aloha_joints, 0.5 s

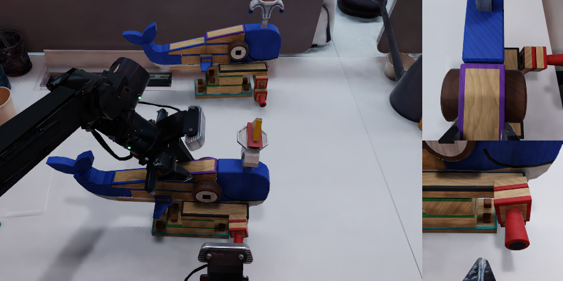R joints 72 98 47 -7 61 54, 247 -24 89, 90 -3 -44, -2 -100 1, 0. L joints -21 115 107 -62 39 64, 383 39 178, -2 -69 -73, -100 3 -1, 31. Camera 6 2 707, 64 0 -77, 1 -100 1
[-0.370, 2.006, 1.868, -1.088, 0.675, 1.123, 0.35, 1.252, 1.717, 0.821, -0.131, 1.072, 0.949, 0.00]

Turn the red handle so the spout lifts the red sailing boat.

[-0.370, 2.006, 1.868, -1.088, 0.675, 1.123, 0.21, 1.317, 1.703, 0.843, -0.267, 1.107, 1.082, 0.00]
